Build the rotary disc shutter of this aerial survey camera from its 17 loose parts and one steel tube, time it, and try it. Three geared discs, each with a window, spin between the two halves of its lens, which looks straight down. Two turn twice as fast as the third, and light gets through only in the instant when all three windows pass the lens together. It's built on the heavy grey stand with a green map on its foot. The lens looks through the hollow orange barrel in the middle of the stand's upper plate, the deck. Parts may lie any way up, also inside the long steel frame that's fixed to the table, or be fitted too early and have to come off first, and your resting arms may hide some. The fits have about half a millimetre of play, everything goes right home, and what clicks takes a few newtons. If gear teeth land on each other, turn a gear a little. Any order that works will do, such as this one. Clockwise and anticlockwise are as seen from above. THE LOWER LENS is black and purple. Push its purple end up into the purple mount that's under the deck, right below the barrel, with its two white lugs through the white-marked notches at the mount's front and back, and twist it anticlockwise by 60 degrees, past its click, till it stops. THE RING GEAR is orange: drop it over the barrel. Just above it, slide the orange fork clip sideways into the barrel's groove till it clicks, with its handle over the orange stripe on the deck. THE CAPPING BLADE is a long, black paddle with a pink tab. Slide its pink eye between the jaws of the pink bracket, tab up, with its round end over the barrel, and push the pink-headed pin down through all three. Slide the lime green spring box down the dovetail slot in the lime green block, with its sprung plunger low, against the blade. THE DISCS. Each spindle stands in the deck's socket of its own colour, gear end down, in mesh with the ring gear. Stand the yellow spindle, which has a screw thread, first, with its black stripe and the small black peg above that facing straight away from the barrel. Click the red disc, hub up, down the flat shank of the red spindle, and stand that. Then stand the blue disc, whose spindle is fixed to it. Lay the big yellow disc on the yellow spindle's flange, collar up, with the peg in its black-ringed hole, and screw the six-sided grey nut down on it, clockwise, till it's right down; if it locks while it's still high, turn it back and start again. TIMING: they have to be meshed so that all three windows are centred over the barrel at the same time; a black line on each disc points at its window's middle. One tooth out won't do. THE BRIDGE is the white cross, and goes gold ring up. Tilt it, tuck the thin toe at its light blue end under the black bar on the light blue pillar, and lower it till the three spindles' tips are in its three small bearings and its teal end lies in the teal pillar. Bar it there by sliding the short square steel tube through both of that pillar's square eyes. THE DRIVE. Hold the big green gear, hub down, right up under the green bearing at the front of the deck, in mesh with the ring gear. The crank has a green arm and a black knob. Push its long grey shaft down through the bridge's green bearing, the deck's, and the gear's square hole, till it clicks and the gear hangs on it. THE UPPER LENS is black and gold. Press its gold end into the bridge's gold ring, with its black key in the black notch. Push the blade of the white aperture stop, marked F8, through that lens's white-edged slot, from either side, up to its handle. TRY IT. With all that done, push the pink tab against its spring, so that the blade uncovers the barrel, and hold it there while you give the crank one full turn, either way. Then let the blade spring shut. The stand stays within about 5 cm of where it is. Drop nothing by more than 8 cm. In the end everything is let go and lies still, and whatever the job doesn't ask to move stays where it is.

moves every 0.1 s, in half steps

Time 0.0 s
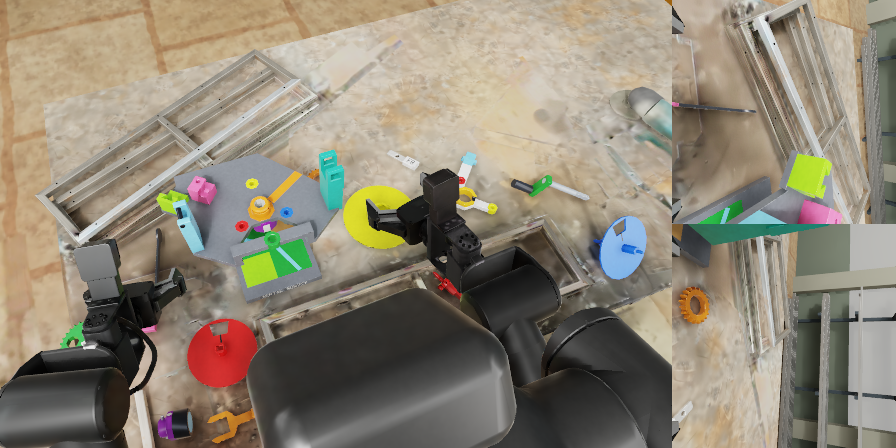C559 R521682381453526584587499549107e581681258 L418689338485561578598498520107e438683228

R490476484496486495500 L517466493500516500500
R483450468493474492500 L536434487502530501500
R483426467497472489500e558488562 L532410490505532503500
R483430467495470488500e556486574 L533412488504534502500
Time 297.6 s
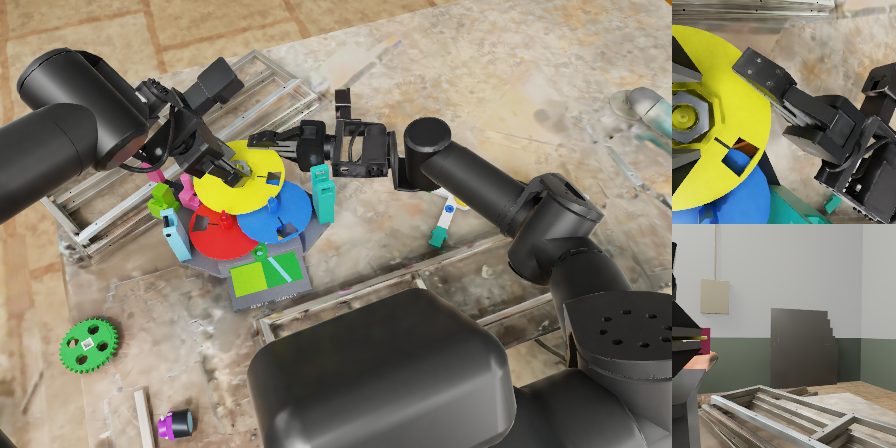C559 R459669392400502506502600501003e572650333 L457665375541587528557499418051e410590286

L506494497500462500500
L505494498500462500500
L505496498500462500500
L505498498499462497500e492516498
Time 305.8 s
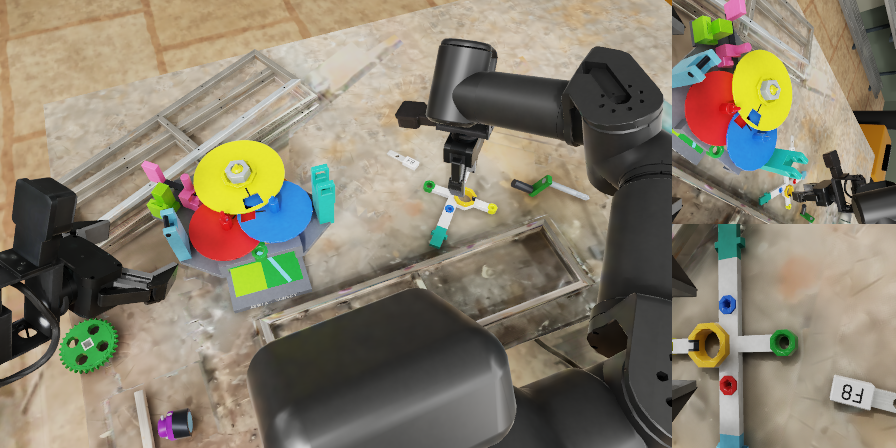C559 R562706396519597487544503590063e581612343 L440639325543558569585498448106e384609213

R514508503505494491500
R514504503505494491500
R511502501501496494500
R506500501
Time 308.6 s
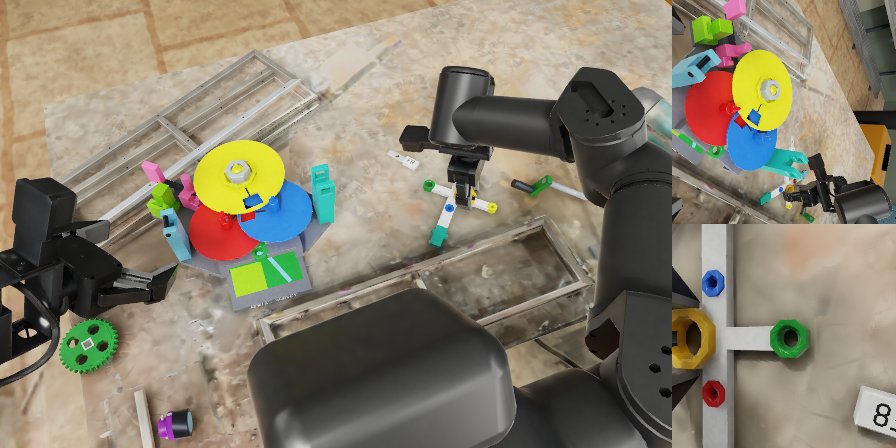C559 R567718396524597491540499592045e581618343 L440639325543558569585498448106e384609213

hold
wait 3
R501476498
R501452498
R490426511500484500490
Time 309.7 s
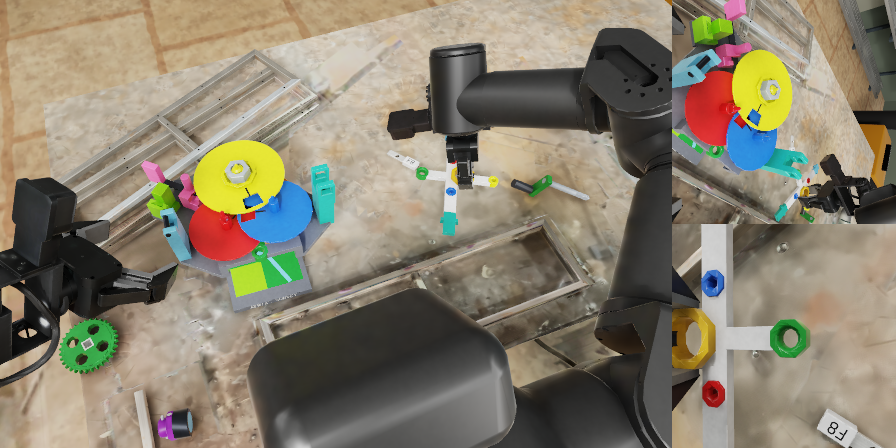C559 R561696394528596494512503599046e585601342 L440639325543558569585498448106e384609213

R465410493501460498490
R462412487501460498490
R457414482499462497490
R453416478500462496490
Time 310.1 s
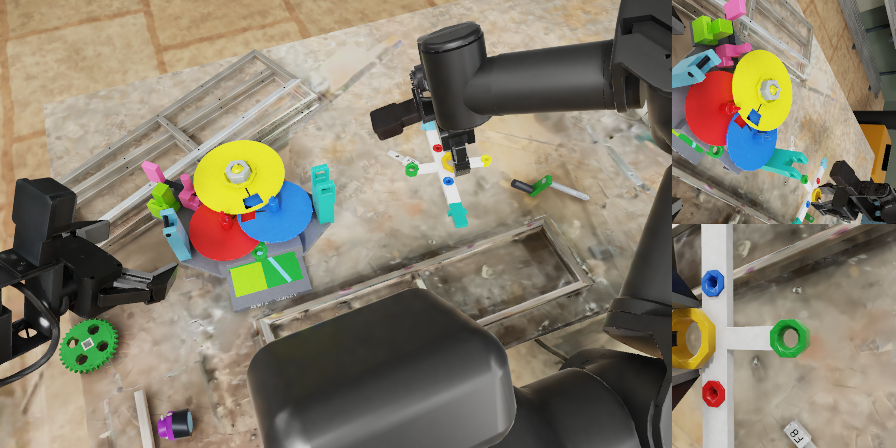C559 R553679390530595500484505599046e587588338 L440639325543558569585498448106e384609213

R450418474502460496490e507454481
R446422470499460497490e507458481
R443426466498462499490
R441426467501462498490
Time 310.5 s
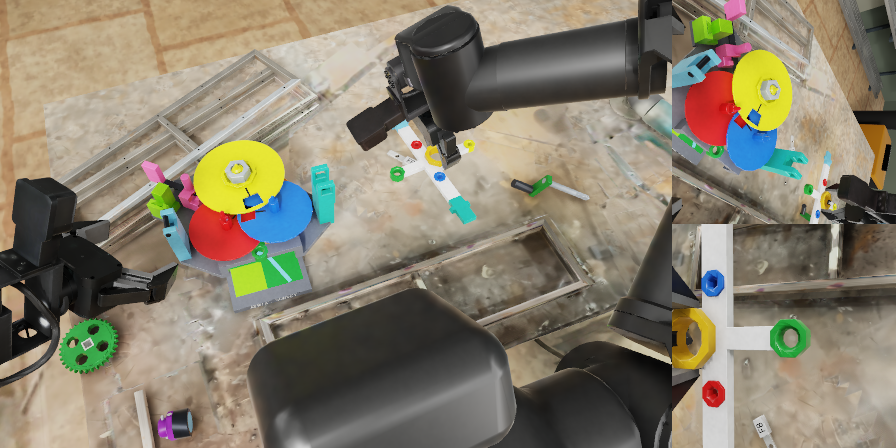C559 R542665382531595507457507590046e587580335 L440639325543558569585498448106e384609213

R438430463501460498490
R434434461501460498490
R434438461499462497490
R437448465501464498490
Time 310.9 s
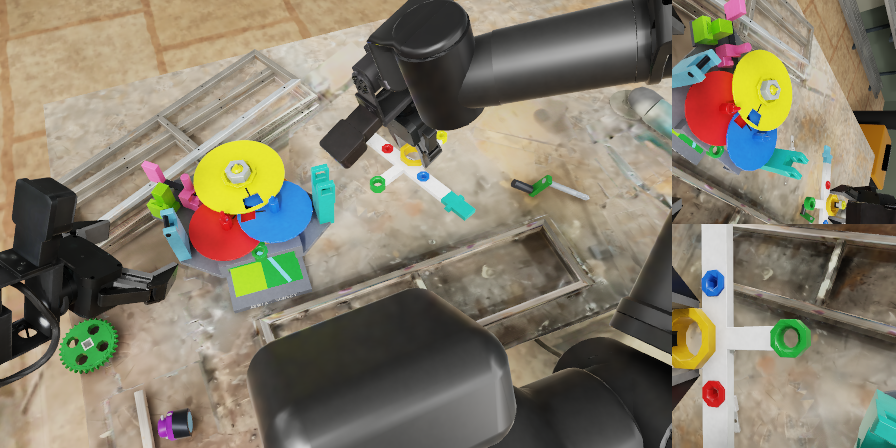C559 R529653373529595514434510574046e584572332 L440639325543558569585498448106e384609213

R441456470501468498490
R456466477501474498490
R453470478501474498490e485492499
R444470473499470497490
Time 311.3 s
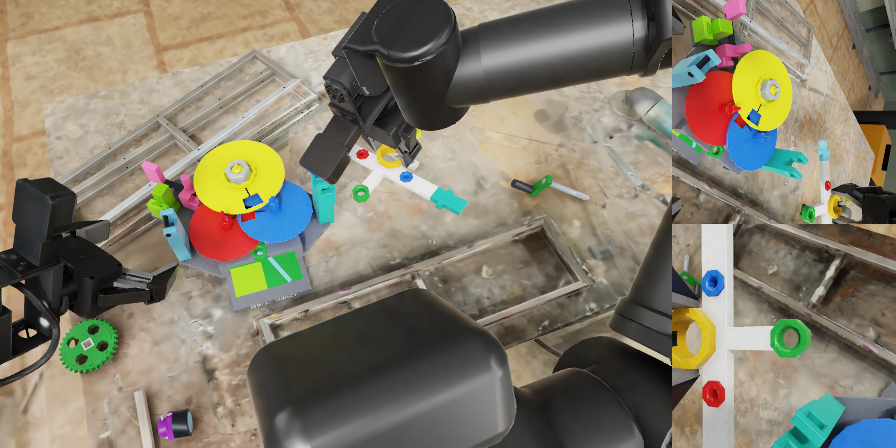C559 R520647368528594518422511562046e581569331 L440639325543558569585498448106e384609213

R451476477498476499490
R452480480500476500490
R442480477498470499490
R451484481501476498490
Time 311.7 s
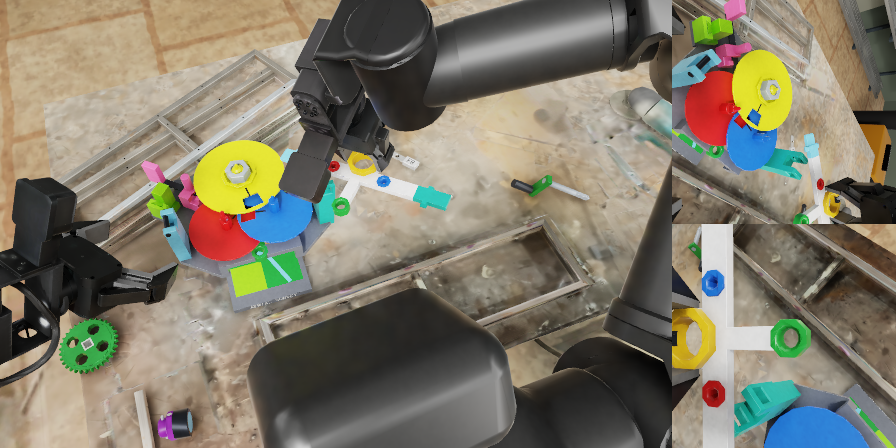C559 R508643362524594522410513542046e575567332 L440639325543558569585498448106e384609213

R451488486501476498490
R439490484499468497490
R452492489500478500490
R450498492500478500490
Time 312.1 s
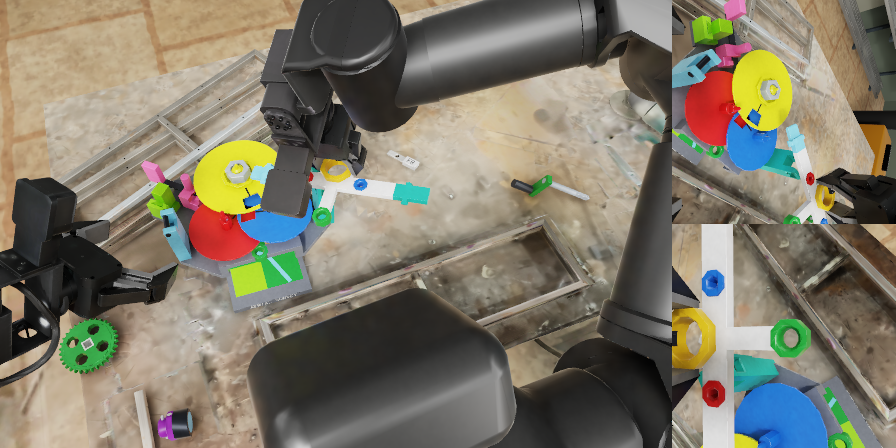C559 R498642359521594526404515525046e568567333 L440639325543558569585498448106e384609213

R436502494499468497490
R451502495499476497490
R452508502500478500490
R438514506498470499490
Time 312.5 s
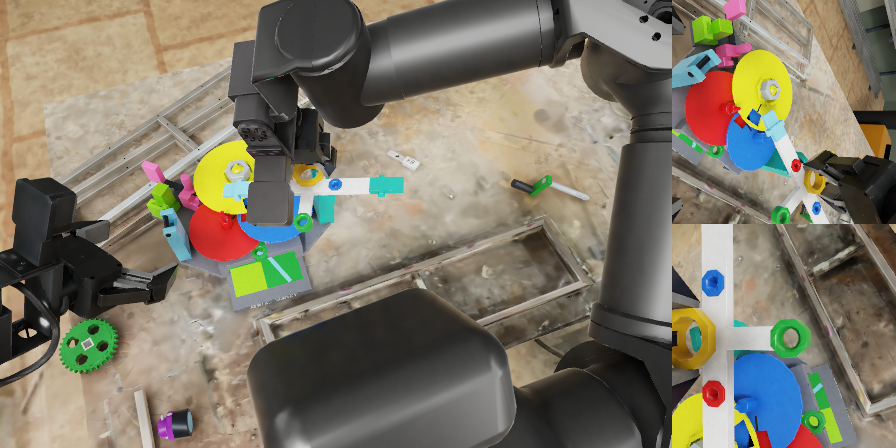C559 R487644358517594528401516505046e560569334 L440639325543558569585498448106e384609213

R449512503498478499490
R452518511500480500490
R447522515500474500490
R451524513499478497490
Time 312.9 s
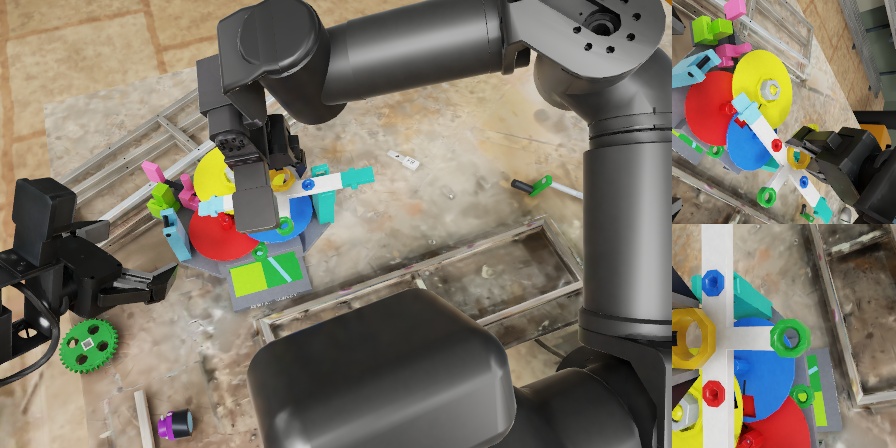C559 R476649359513595529402517487046e551574336 L440639325543558569585498448106e384609213

R460520516499484497490
R467518517500486500490e476534512
R476516517500488500490e485536512
R481514510500492500490
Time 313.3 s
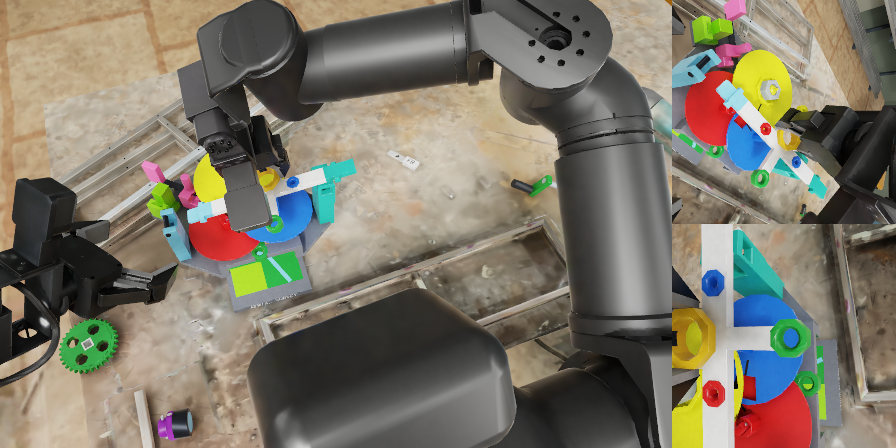C559 R471653361511595530404518477046e546579337 L440639325543558569585498448106e384609213

R484510510500494500490
R485506508500494500490
R486504509502494501490
R486506509502494501490e492524507
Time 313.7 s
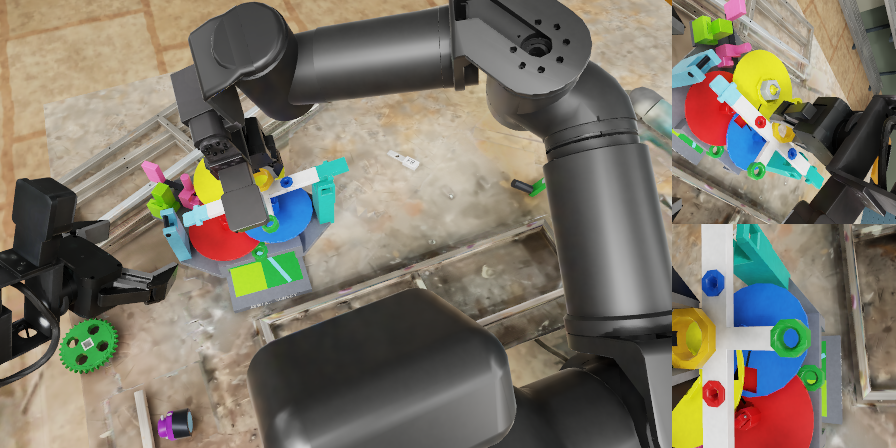C559 R468654363510595531406518473046e543582338 L440639325543558569585498448106e384609213

R488506510500494500490e494528508
R488506505
R495500506
R498498504
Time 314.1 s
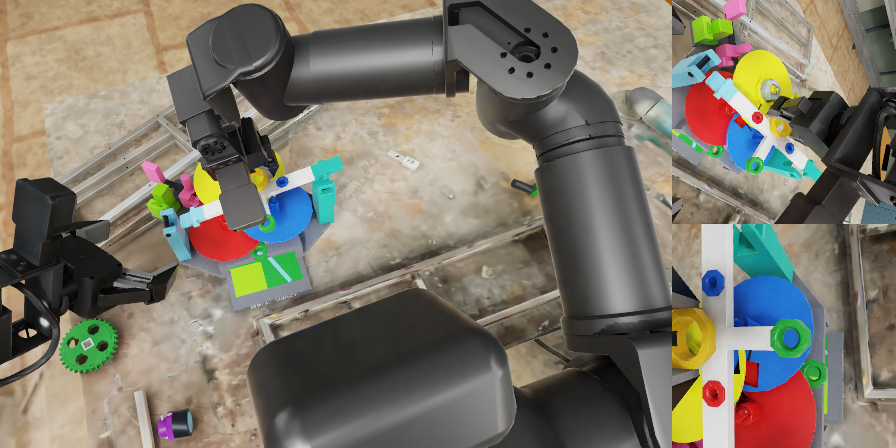C559 R466656363509595530406518471046e542585339 L440639325543558569585498448106e384609213

R500496504
R500496504
R500496504
R500498504
R499498502
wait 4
R496500498
R493500496499500502490
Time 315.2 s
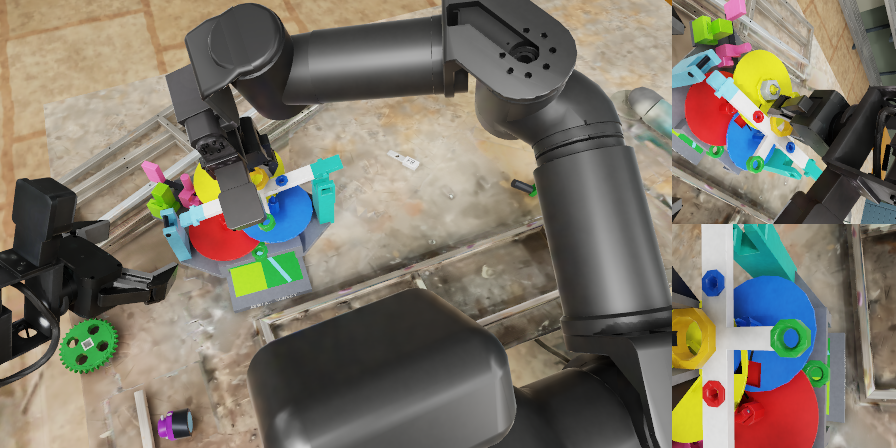C559 R466655363509595530406518471046e542585339 L440639325543558569585498448106e384609213

R490504497
R490506497498500504490
R489508494
R488506496e497520505
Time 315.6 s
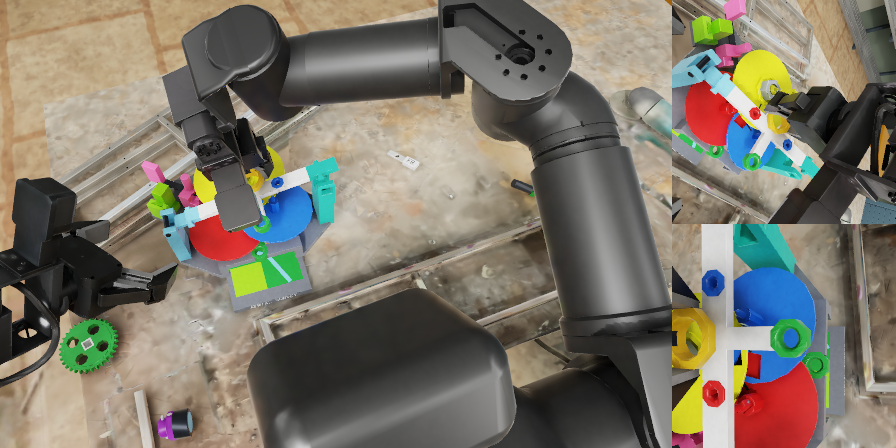C559 R464656363508595530406517470046e541586338 L440639325543558569585498448106e384609213

R487506495e495524506
R485508494498500504490
R487506495
R488506496498500504490
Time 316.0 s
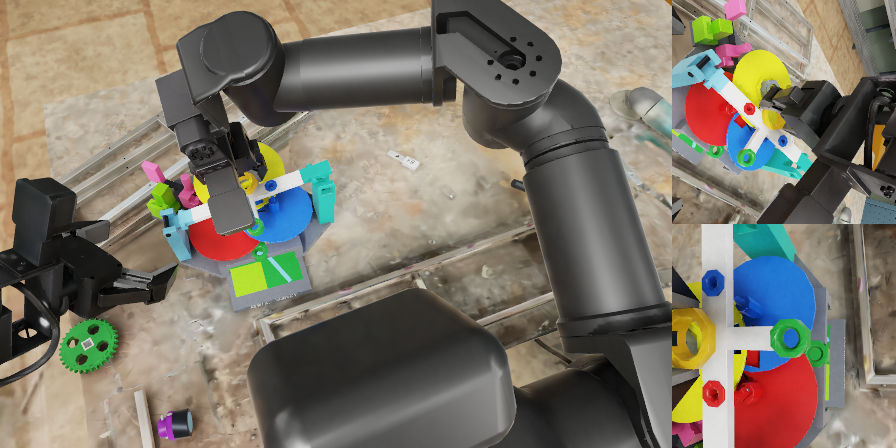C559 R461657362506595530406515470046e540589339 L440639325543558569585498448106e384609213

R492504498
hold
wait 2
R500510500496500507490
R500516500496500512490
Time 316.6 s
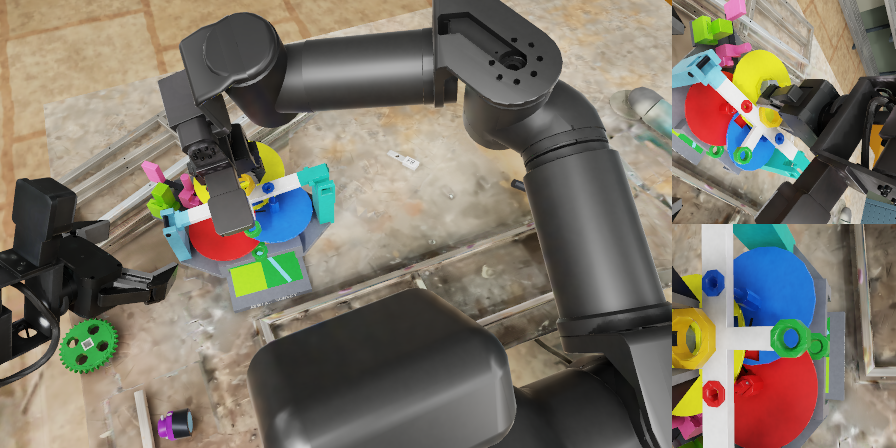C559 R460657362504596529406513469046e540589339 L440639325543558569585498448106e384609213

R503514499497502510490
R503512499497500510490
R502514501496500512490
R502516501496500512490e528526512
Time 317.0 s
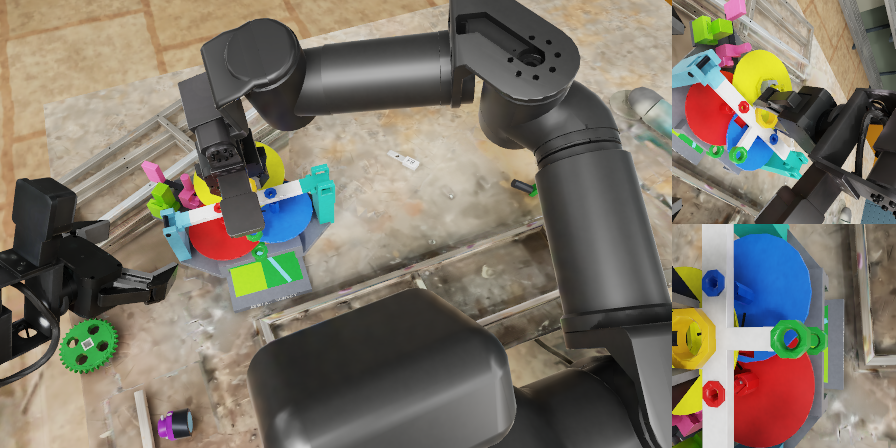C559 R461660362495596526405503469046e545591341 L440639325543558569585498448106e384609213

R502516501496500512490e528528512
R500512500496502507490
R500506500
hold
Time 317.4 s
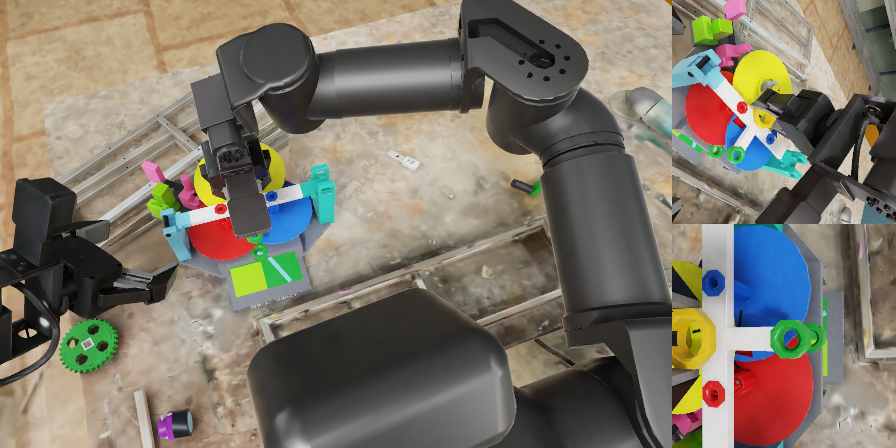C559 R461662362491597524405499469046e548594343 L440639325543558569585498448106e384609213

hold
R502502501500500500516 L498502495502510513500
R500502500500500500516 L497504489503522524500
R503480495500500500513 L499506484502526526492
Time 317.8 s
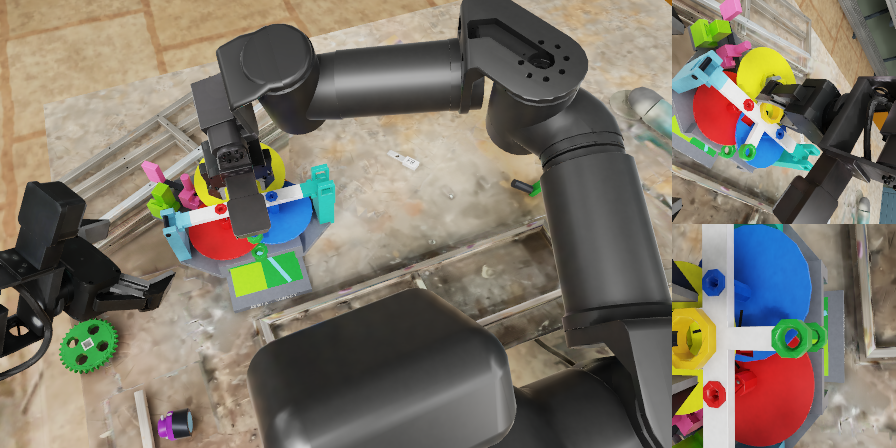C559 R461662362491597524405499470058e548594343 L440640324544562566579508440105e384609213

R504456488 L498510481502526526492
R503442486 L498516478502526526490
R505440487 L495518475502526526494
R514462491494512508505 L494524472502524526493
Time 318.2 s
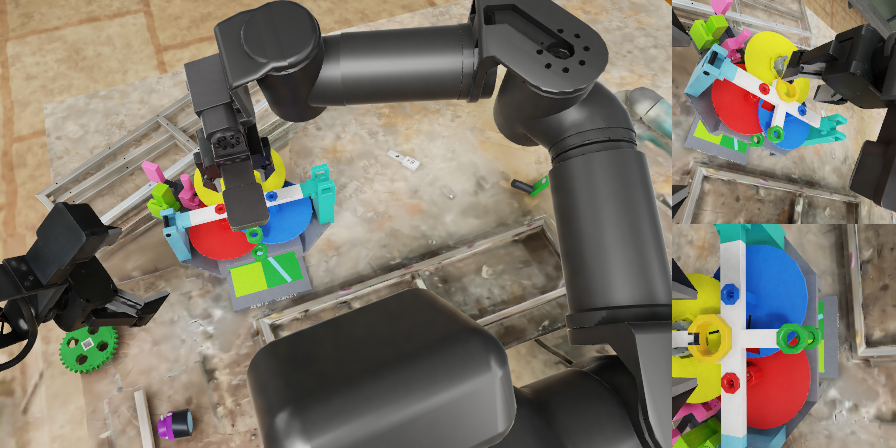C559 R462652359491597524404498472060e551590342 L438643319542569559563524426094e384610212

R519480494485524515505e546514511 L495528470502524526495
R526492493483528516507e554524512 L497532467501526523493
R526496489480528517505 L498536465501526523495
R525494491480528517507 L497540462501526525493
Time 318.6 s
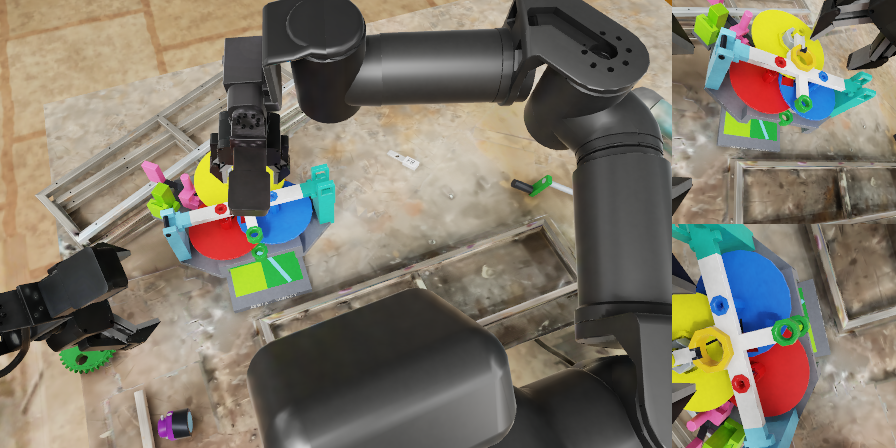C559 R467650358483598514401484494068e561593344 L436649313538576553542537417086e386614207

R524494492483528516505 L498542461501526525495
R525494491483528516506 L496546460500526522493
R525494491483528516500 L495548457500526522495
R524492492483528516507 L493550456501524525493
